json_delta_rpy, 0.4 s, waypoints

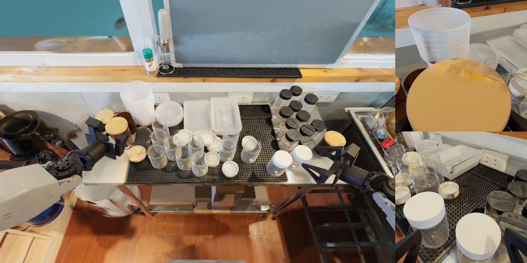R 462 -323 130, 68 67 -31, 70 -71 0, 89. L 539 337 159, 87 -36 -33, -38 -93 2, 68. Base. Head 0 55. Camera 158 60 721, 57 1 -82, 1 -100 0

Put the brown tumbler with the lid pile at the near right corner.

{"right": {"position": {"x": 11.2, "y": 79.0, "z": 28.6}, "rotation": {"roll": 0.4, "pitch": -0.1, "yaw": 13.0}, "grip": 1.00}, "left": {"position": {"x": -4.5, "y": -94.5, "z": 35.1}, "rotation": {"roll": 0.7, "pitch": -1.5, "yaw": -19.3}, "grip": 0.30}, "base": {"forward": -0.3, "left": 0.2, "turn_left": 0.0}}
